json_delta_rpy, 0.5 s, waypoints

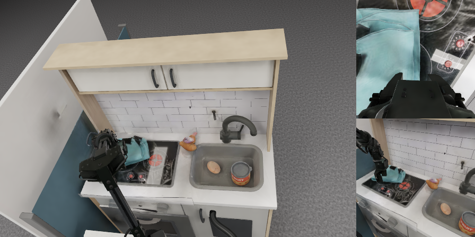R 306 175 34, 0 0 -100, -94 -35 0, 38. Camera -210 -242 855, 64 21 -74, 11 -98 -18

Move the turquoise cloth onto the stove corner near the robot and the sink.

{"arm": {"position": {"x": -0.6, "y": -0.1, "z": -11.6}, "rotation": {"roll": -0.1, "pitch": 0.3, "yaw": 0.4}, "grip": 0.68}}
